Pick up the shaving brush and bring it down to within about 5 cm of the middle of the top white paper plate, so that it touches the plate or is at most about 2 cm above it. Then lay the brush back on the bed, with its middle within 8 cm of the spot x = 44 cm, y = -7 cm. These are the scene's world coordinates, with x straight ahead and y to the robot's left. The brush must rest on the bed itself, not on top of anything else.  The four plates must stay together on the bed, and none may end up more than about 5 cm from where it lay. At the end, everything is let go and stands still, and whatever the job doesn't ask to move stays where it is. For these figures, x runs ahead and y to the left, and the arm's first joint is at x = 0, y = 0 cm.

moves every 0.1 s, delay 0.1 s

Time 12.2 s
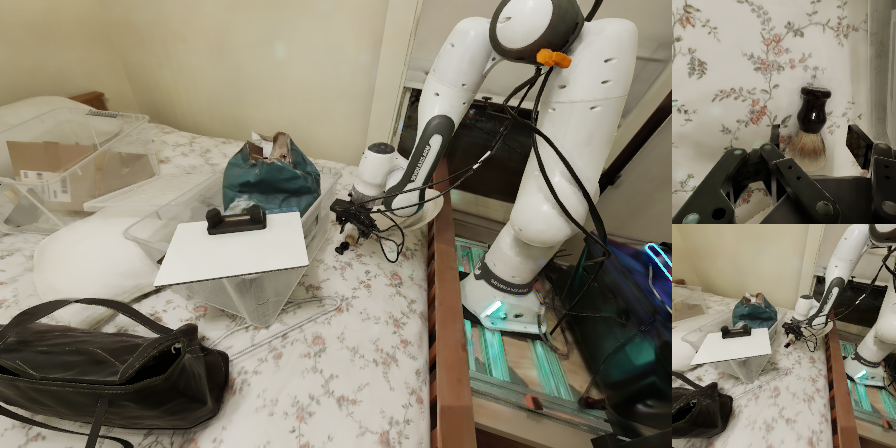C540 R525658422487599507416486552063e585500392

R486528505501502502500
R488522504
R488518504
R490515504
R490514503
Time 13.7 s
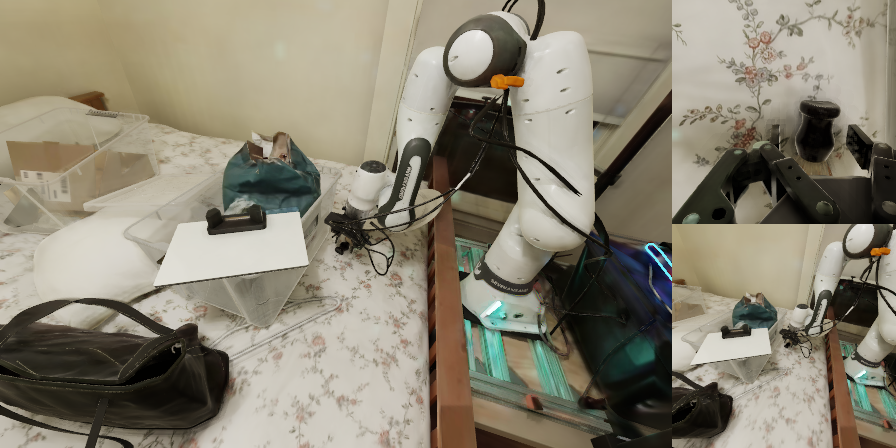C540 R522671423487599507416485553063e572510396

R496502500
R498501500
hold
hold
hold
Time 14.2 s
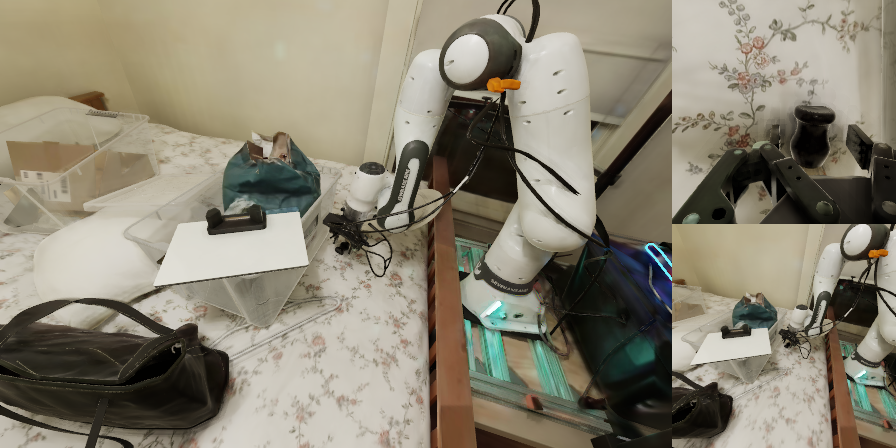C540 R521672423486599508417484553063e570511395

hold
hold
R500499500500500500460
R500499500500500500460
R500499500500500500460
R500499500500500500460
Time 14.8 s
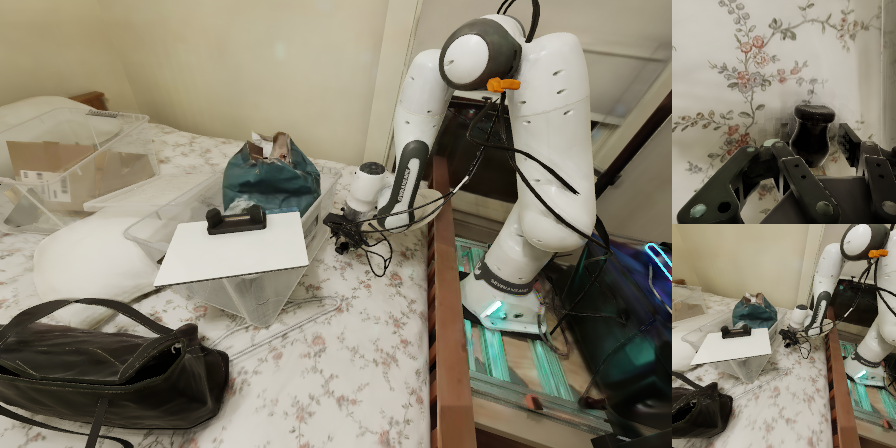C540 R521672423486599508417484553038e570511395

R501499500500500500462
R501500500500500500463
R501500500500500500463
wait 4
R502490500
R504480499
R510461502
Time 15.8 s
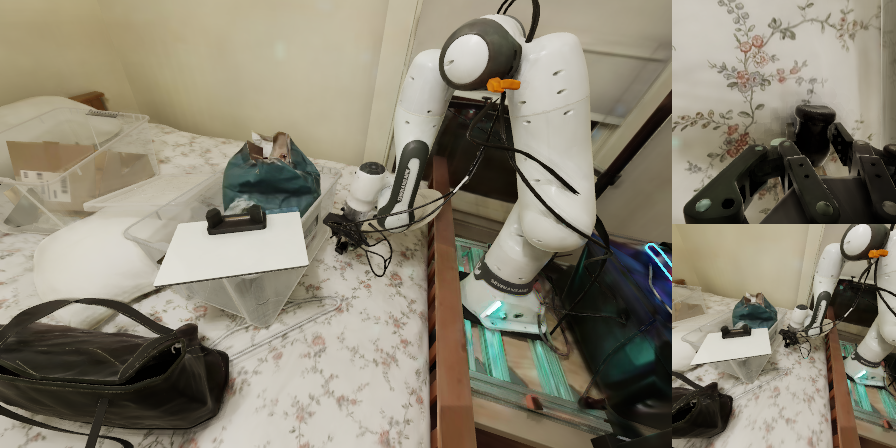C540 R521672424485599508417483553038e572511395

R517444505
R525440511498500498490
R528447514498499497490
R532452517496499497490
R529465511496498497490
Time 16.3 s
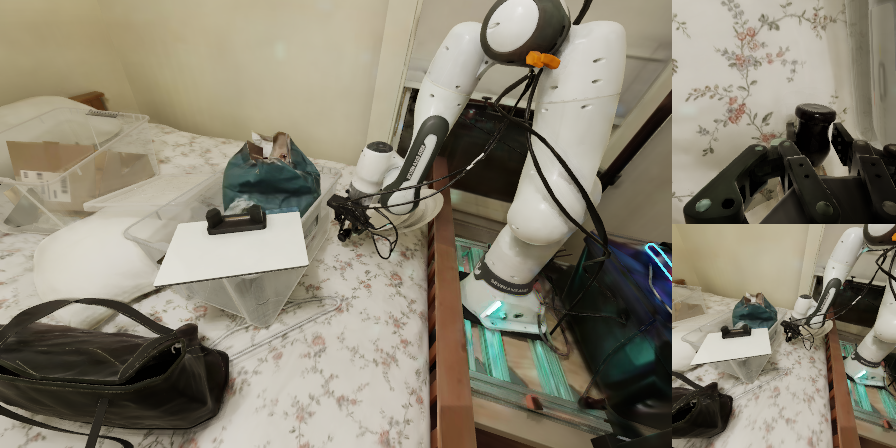C540 R523657428484598506418483555038e587501396

R532468517493498496490
R537468524491497496490
R539472531490497496490
R539476534491497497490
R532482530491497498490
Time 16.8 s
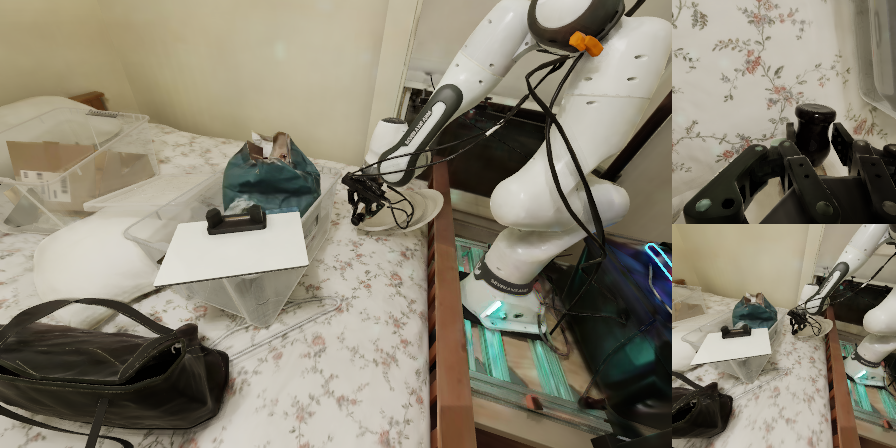C540 R535646438487599498418490556038e603495394

R526489528491497499490
R521494525490497499490
R517497523491498500490e507505513
R511499517491498501490e505506514
R507503513492498501490
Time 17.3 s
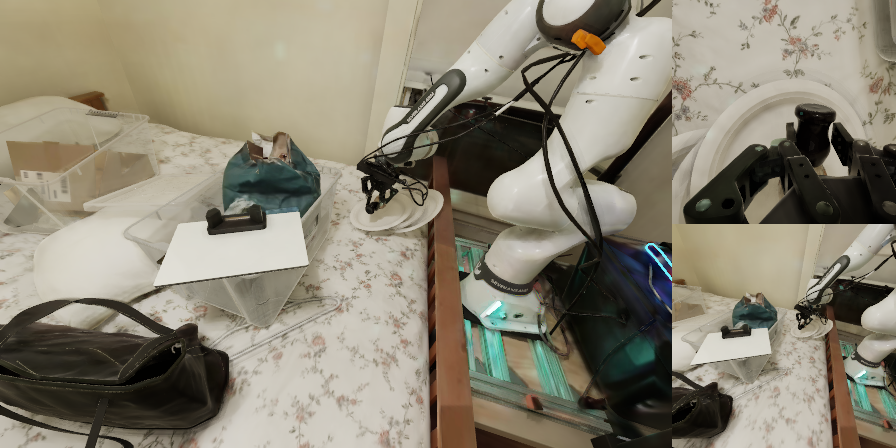C540 R548643450490599491417496555038e609495395

R503505509493498501490
R501506507494498501490
R500506506494498501490
R500505505495498501490
R500504505495498501490
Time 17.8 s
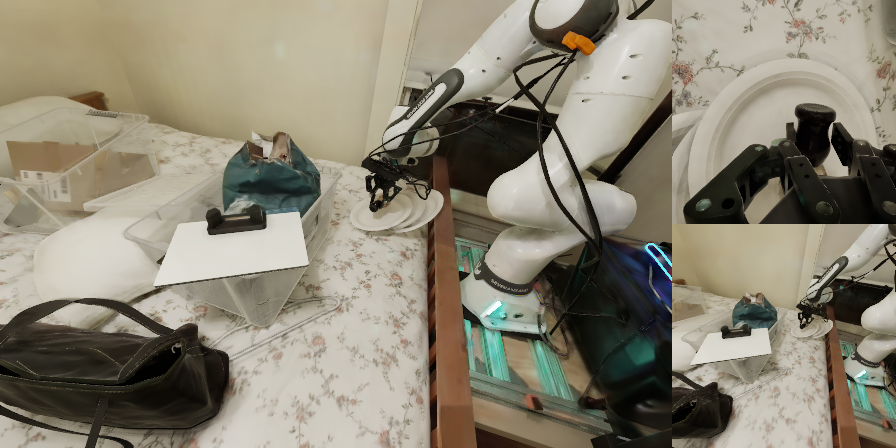C540 R551645455489599487417498556038e611497400

R501504504496498500490
R501503504496497500490
R501503504496497500490
R499501502496497500490
R498501500497497500490
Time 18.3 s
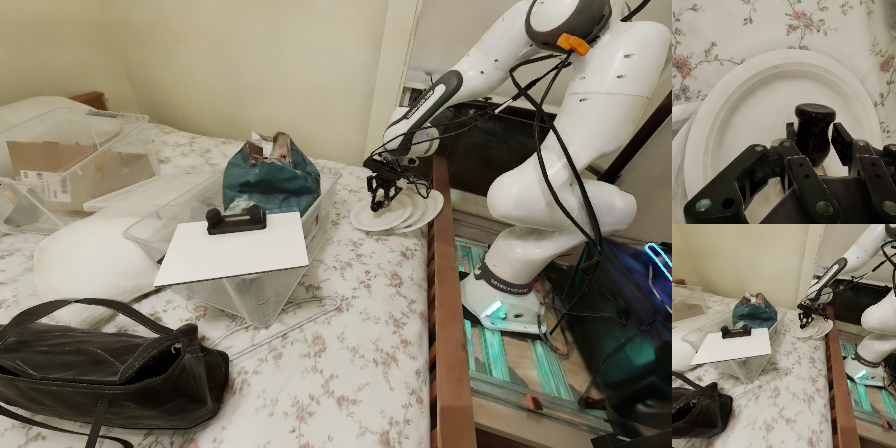C540 R553646457489598485417499556038e612498402

R498500499497497500490
R498499498497497500490
R498499499497498500490
R498499499497498500490
R497499499
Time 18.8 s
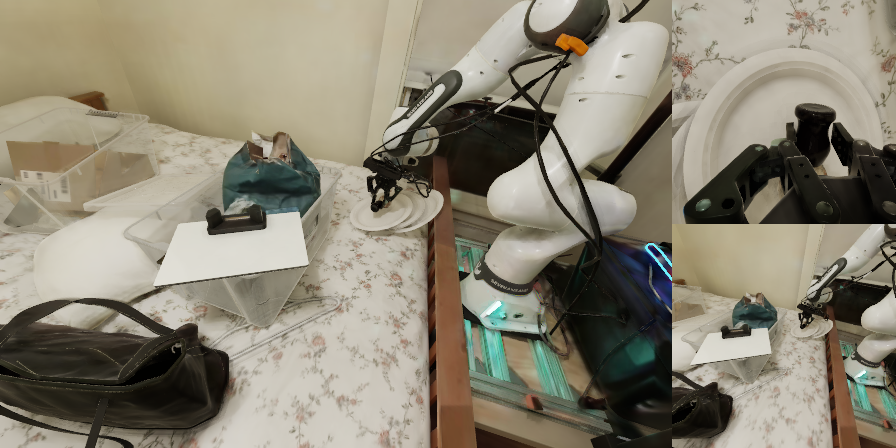C540 R553646457489598484417499555038e612499403

R497500499
R498500499
R498500499
hold
hold
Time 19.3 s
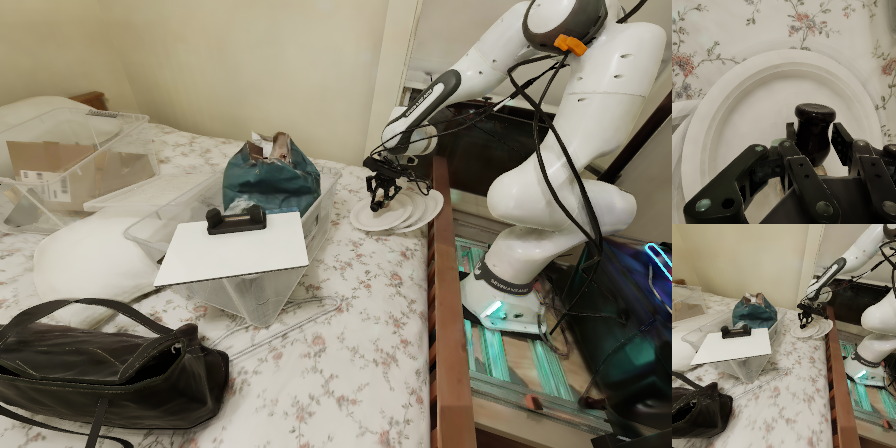C540 R552646457489598482416500554038e612499404

hold
hold
hold
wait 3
R500505498
R501509497
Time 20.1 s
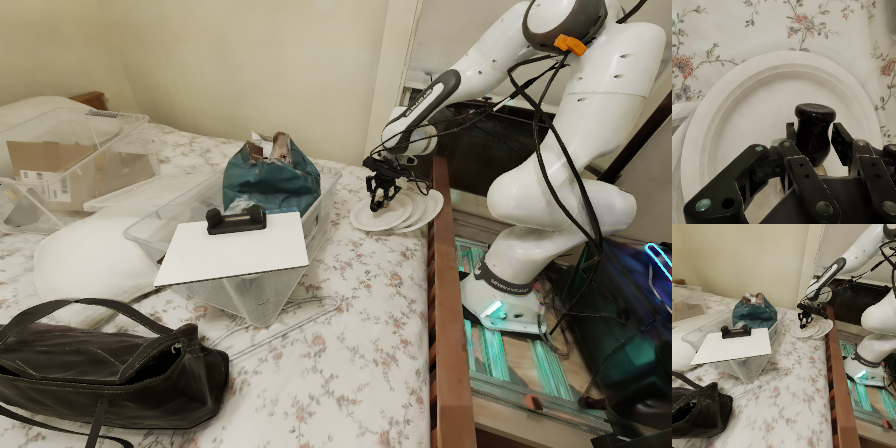C540 R552646457489598482416500554038e612499404

R501513496
R502515497
R503516498
R503514500
R503514502
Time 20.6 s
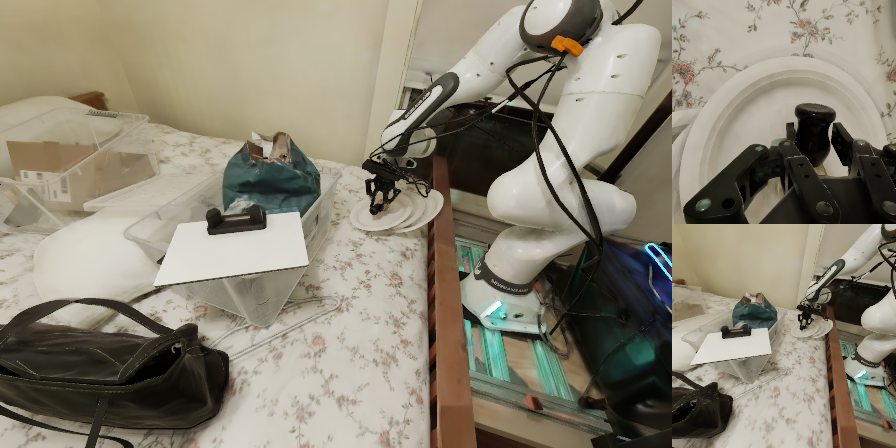C540 R552649455489597480416501554038e612500406

R503514503503499500490
R503513503504499499490
R503511503504499499490
R503509503503500499490
R503507503503500499490
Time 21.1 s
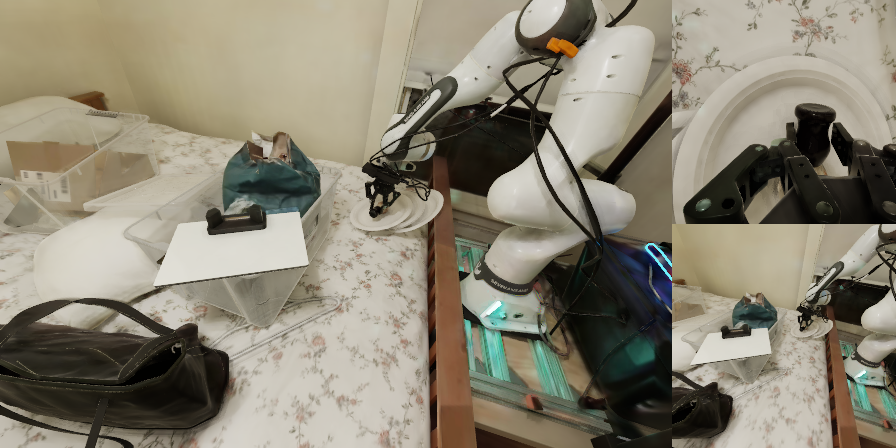C540 R552652455488597480416501554038e612502408

R503506504503500499490
R503505504503500499490
R503505504503500499490
R502505503503501500490
R501504501
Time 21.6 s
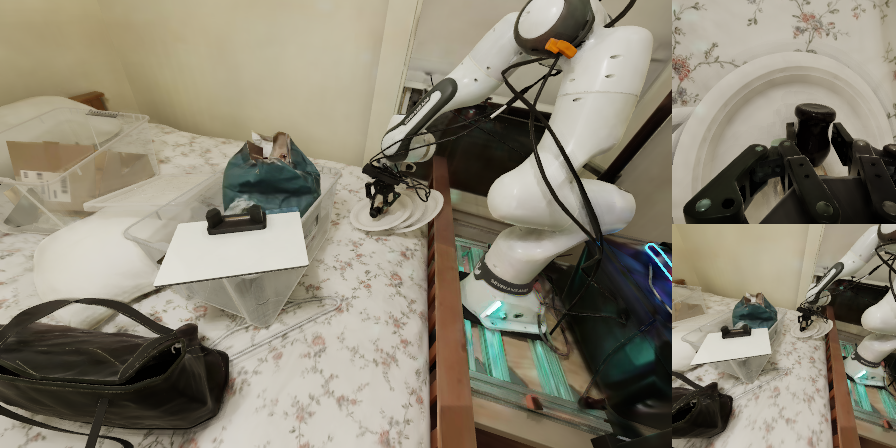C540 R553652456489598481415501553038e612502408

R501502499
hold
hold
hold
hold
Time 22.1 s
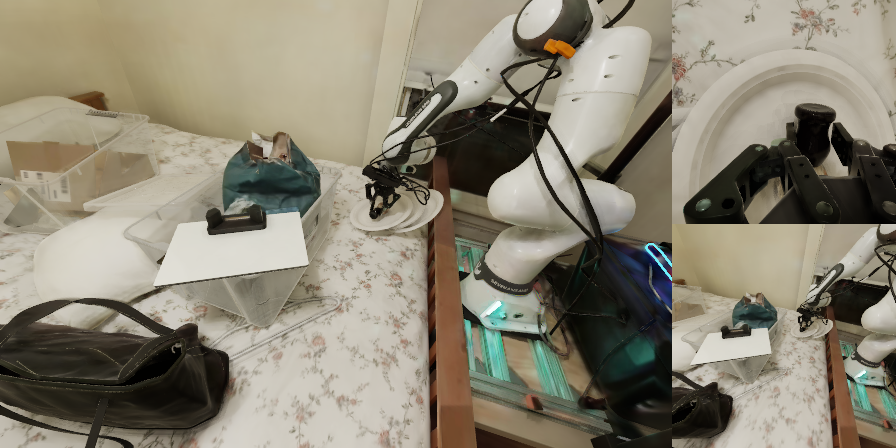C540 R553653456488598482416500554038e611501407

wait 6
R496484492
R492470484502500500490
R485465473503500500490
R484465464504501500490
R486470460505501499490
R486478457506502499490
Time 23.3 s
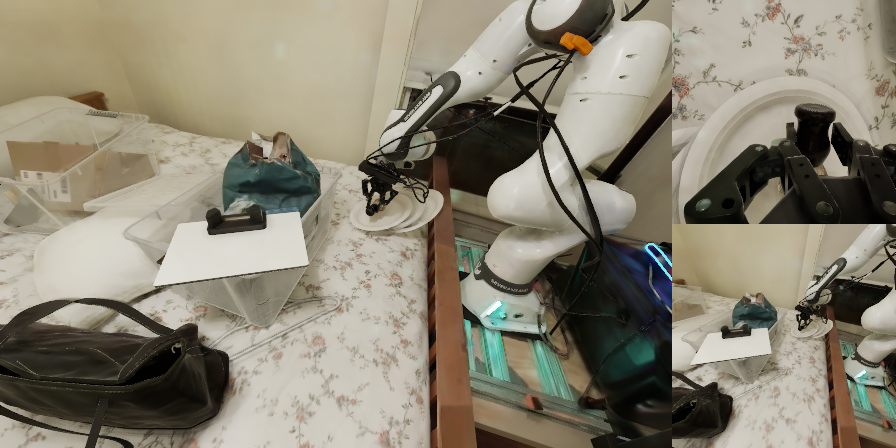C540 R547645449488598486415497553038e610497399

R485485457506502500490
R484490458506502500490
R481495459506501501490
R479498459506501501490
R478500460506502501490
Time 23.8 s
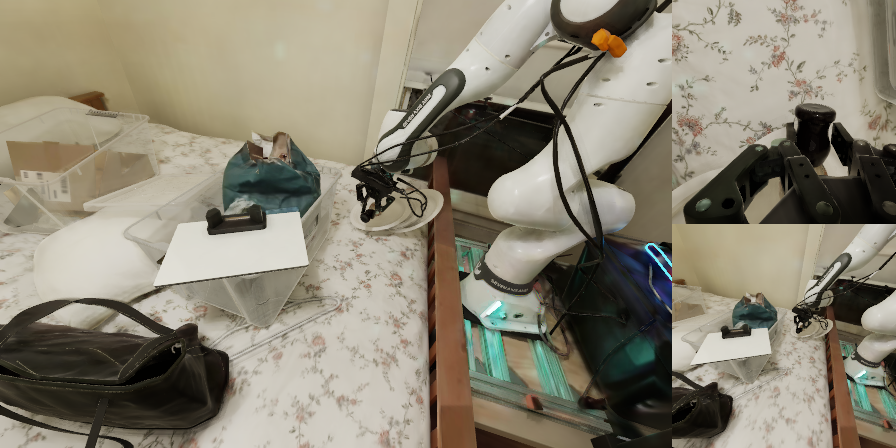C540 R540641433488599493416494553038e605491385

R476504460506502501490
R475507461506502501490
R475510463506501501490
R474515465505501502490
R473520466505501502490
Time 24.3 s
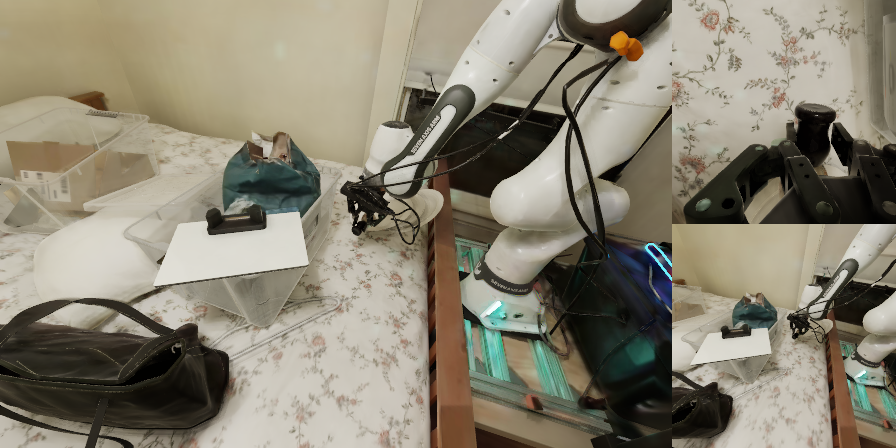C540 R531643417488599504416488553038e600491380

R473525467503501503490
R473532469501501502490
R472538472500502501490
R471541478500502500490e440527509
R472545486e434532504
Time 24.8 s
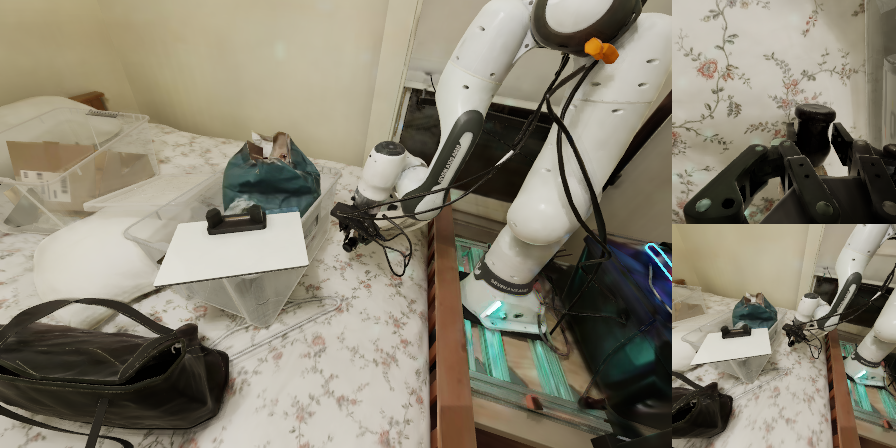C540 R524650405485599508417483553038e591494382

R476546493
R480545499
R484541504
R487536506
R489531508
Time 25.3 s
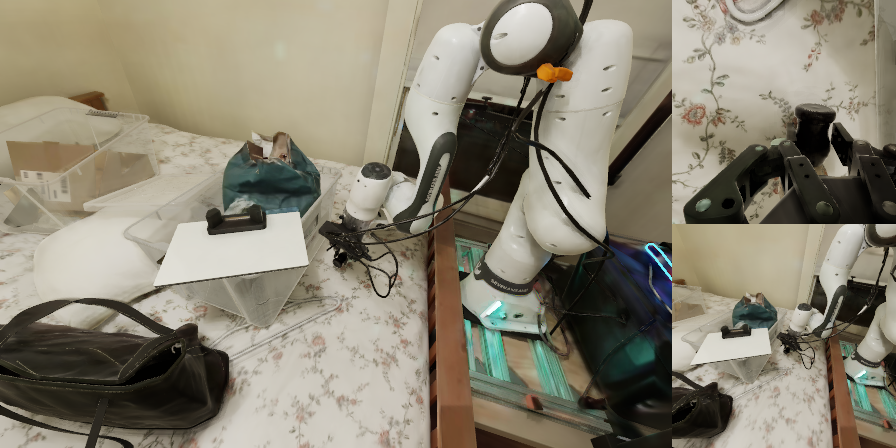C540 R518662399485599507418484554038e575502381

R491526508
R492523508
R493521508
R494520508
R495520508
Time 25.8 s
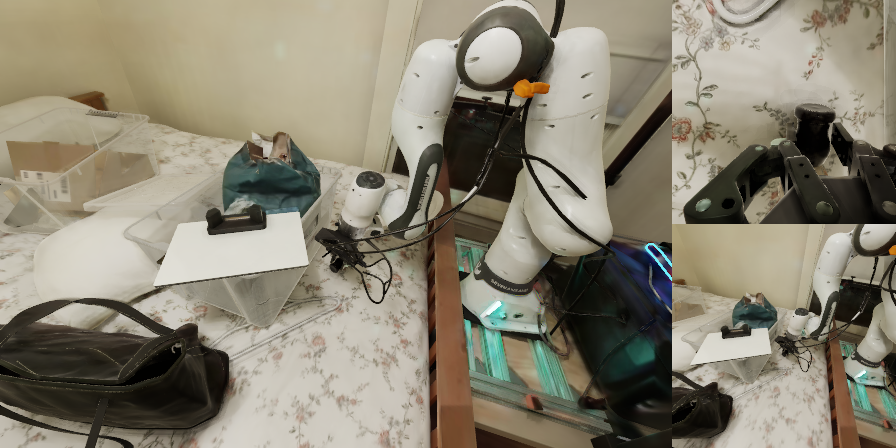C540 R516668399485599507418484554038e567507380

R495519508
R496516508
R496514508
R497511508e488510497
R497510507e490509497
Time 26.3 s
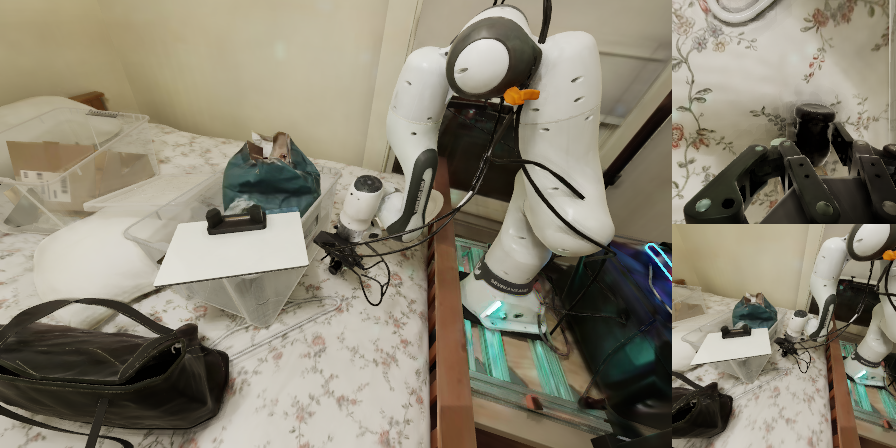C540 R515670399486599507418484554038e564509380

R498510506
R501510503
R502508502
R501506503
R500503503
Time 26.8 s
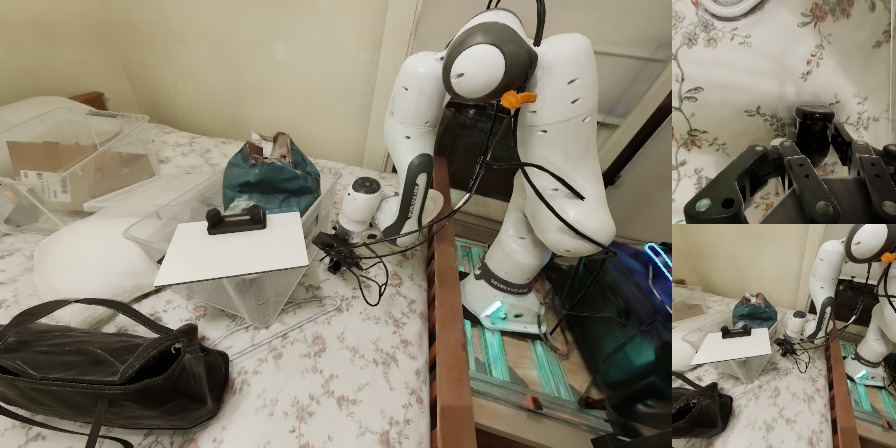C540 R515672400486599508417484554037e563511379

R500503502
R500502501
R500502501
R500502501500500500526
R500502501500500500526
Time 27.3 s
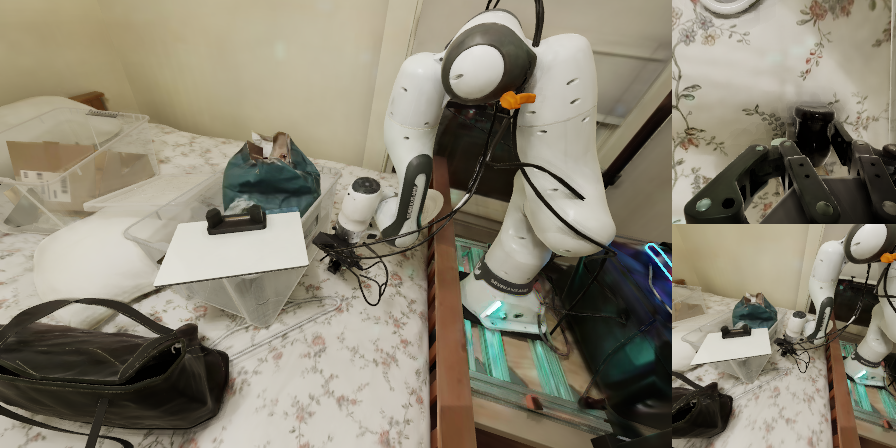C540 R514672401486599508417484553037e563511379

R500502501500500500526
R499501501500500500517
R498499501501500501507
R497497501
R499497500
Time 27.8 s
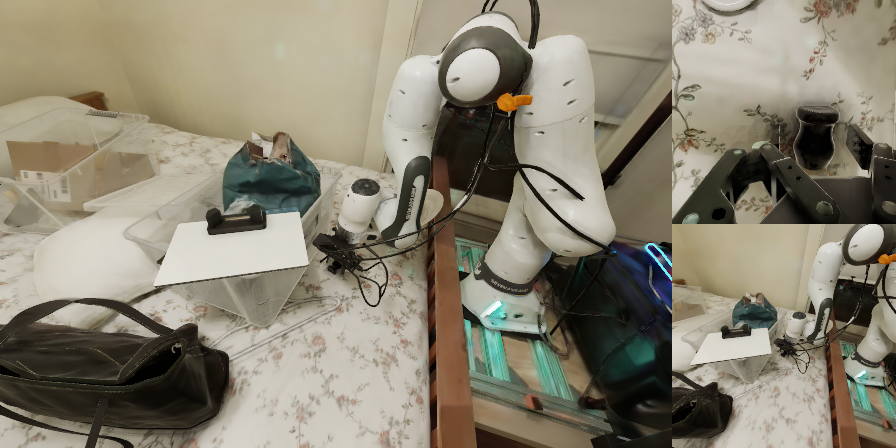C540 R515673401486599508417484554063e562512379

R500498500
R501498500
hold
hold
R502499499
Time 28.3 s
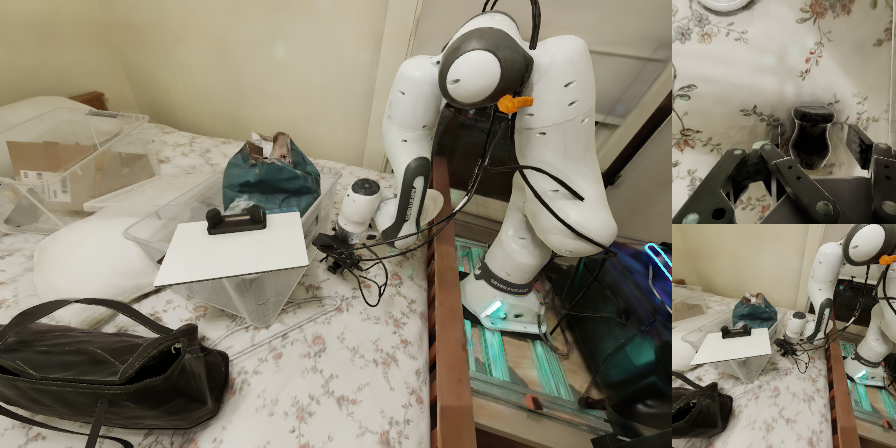C540 R514673401486599509417483553063e562512378

R503491498
R504482497
R507466495
R511451494
R516439494
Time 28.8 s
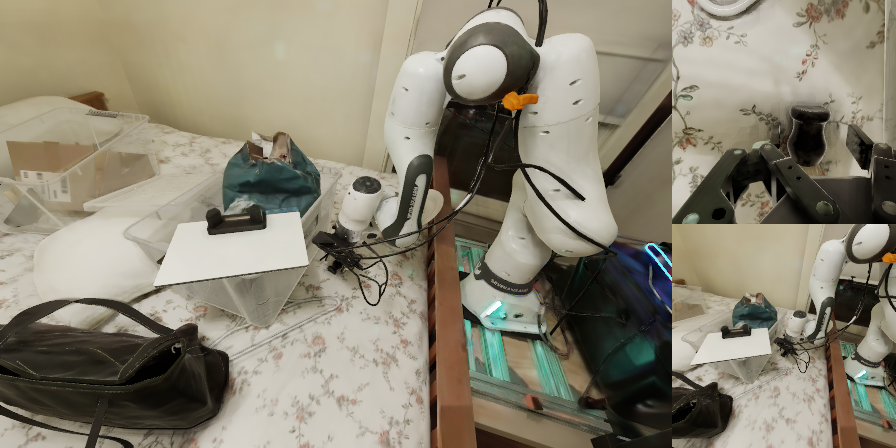C540 R514670400484598509417482553063e565509378

R520433495
R524430497
R528431498501499498500
R526449499502498497500
R523468500502498497500
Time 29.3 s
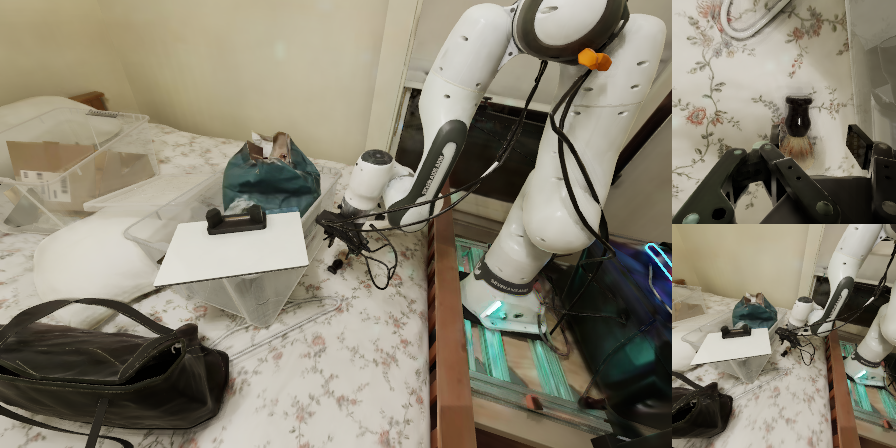C540 R516649397483598507419482555063e585495378

R519484502502498497500
R514494502502498497500
R510498503501499497500
R507498504501499497500
R505497504501499498500
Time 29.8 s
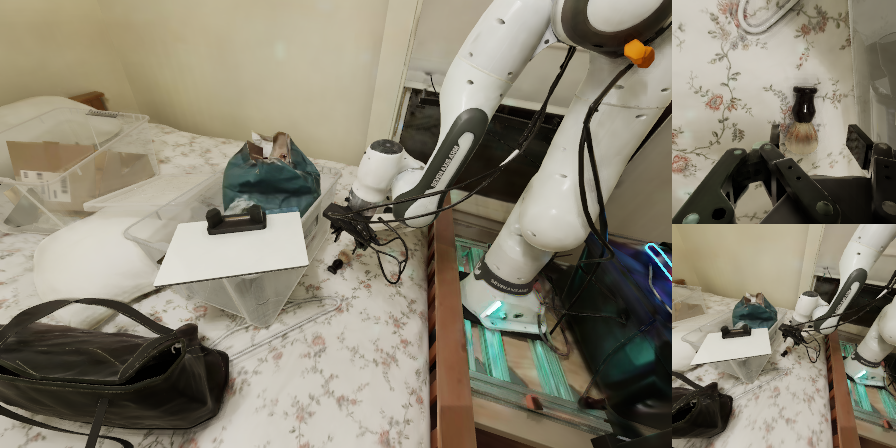C540 R520644397484598507418483554063e594491373

R503496503
R501497502
R500498500
hold
hold
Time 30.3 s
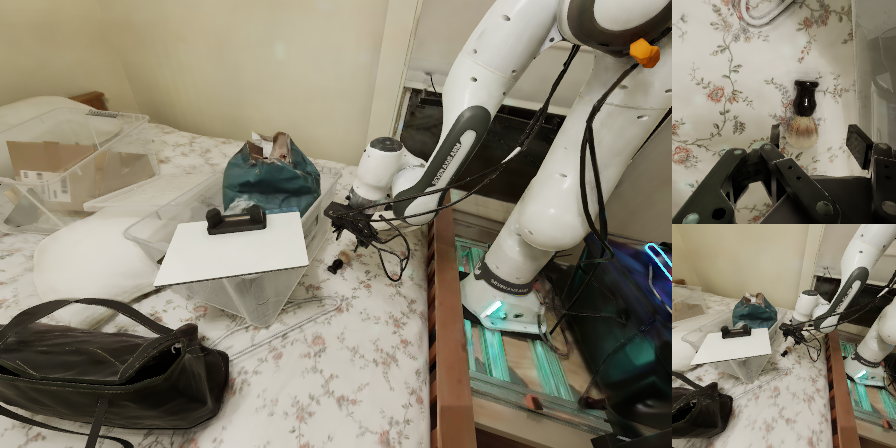C540 R521643398486599508417483553063e595491372

hold
hold
hold
hold
hold
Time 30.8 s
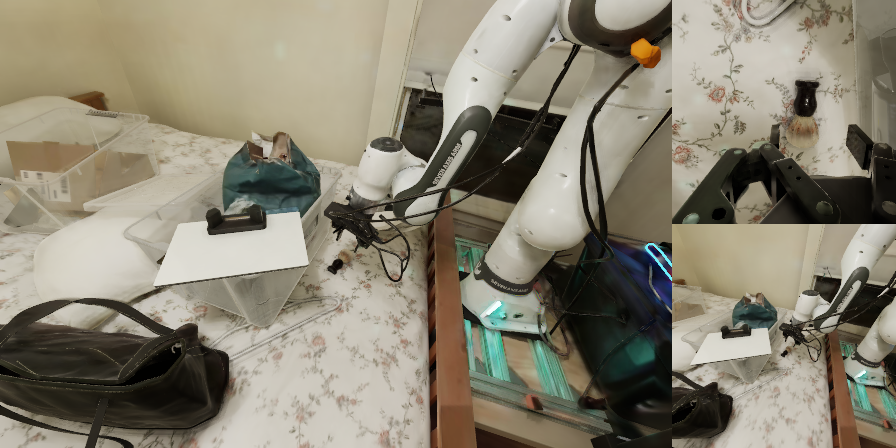C540 R521643398486599508417484553063e596490372

hold
hold
hold
hold
hold
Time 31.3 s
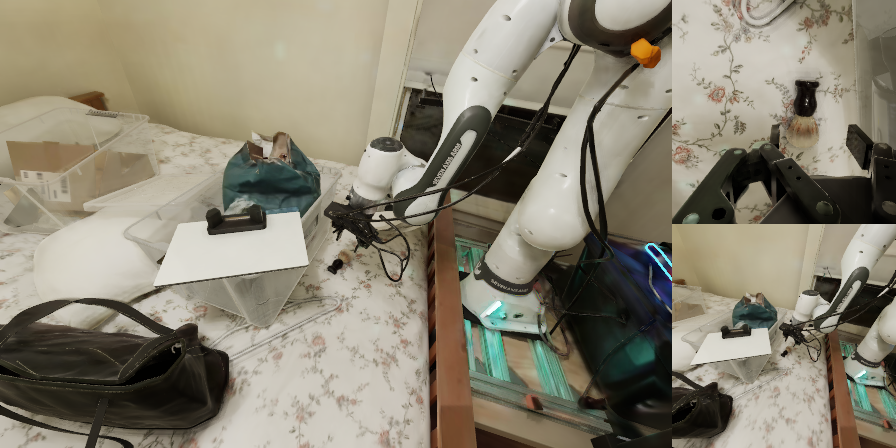C540 R521643398486599508417484554063e596490372

hold
hold
hold
hold
hold
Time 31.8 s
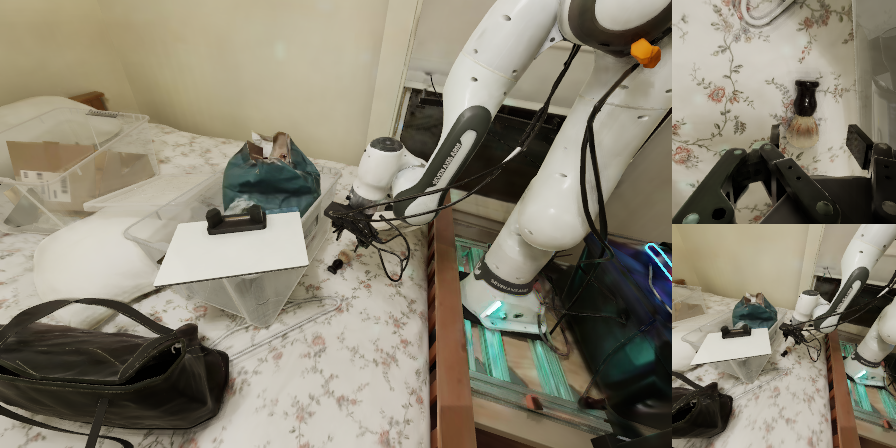C540 R521643398486599508417484554063e596490372

done
